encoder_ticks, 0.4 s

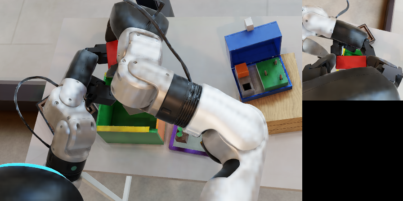R joints -86 -25 48 1 20 80 13, 347 46 266, -17 65 -74, 97 24 -1, 56, tips -22 53 131, -25 116 125, -51 43 53. L joints -37 1 -15 -13 60 72 -39, 345 42 184, 19 -79 -58, 97 24 0, 20, tips 19 69 125, 15 91 124, 47 33 51. Camera 1 -199 854, 40 25 -88, 12 -97 -23
1075,1762,2590,2062,2278,2955,2196,56,-22,53,131,-25,116,125,-51,43,53,1633,2058,1875,1903,2728,2866,1605,20,19,69,125,15,91,124,47,33,51

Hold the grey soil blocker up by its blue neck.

1133,1769,2593,2046,2268,2934,2160,12,-22,53,131,-25,116,125,-51,43,53,1633,2059,1874,1906,2728,2867,1606,0,19,69,125,15,91,124,47,33,51
